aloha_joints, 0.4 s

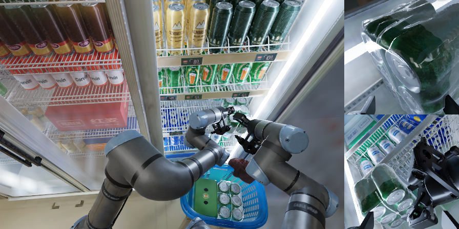R joints 48 -106 124 -139 -59 185, 524 -314 216, 67 10 -73, 43 76 49, 88. L joints 45 -49 89 -193 -98 126, 677 -329 118, 53 -72 -45, 21 62 -76, 88. Camera 73 2 890, 60 0 -80, -1 -100 0
[0.788, -0.861, 1.553, -3.365, -1.706, 2.201, 1.00, 0.841, -1.848, 2.170, -2.434, -1.023, 3.224, 1.00]

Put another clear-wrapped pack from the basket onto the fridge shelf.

[0.799, -0.927, 1.640, -3.351, -1.720, 2.160, 1.00, 0.824, -1.886, 2.133, -2.289, -1.041, 3.122, 1.00]
